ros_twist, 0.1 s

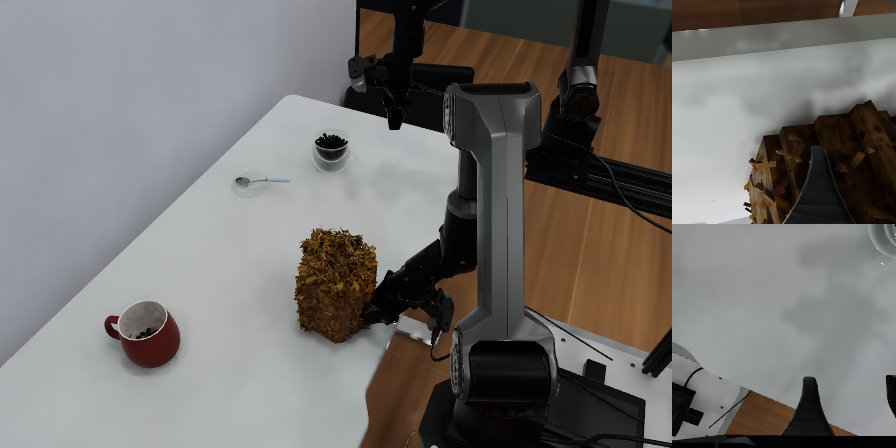R 322 -239 203, 0 1 -100, 46 -89 -1, 52. L 213 111 38, 58 21 -78, -7 98 21, 46. Camera 39 618 780, 31 -64 -71, -90 -43 0

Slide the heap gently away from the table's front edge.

right_twist: {linear: {x: 0.000, y: 0.000, z: 0.000}, angular: {x: 0.00, y: 0.00, z: 0.00}}
right_gripper: {position: 0.052}
left_twist: {linear: {x: 0.081, y: 0.000, z: -0.001}, angular: {x: 0.00, y: 0.00, z: 0.00}}
left_gripper: {position: 0.047}
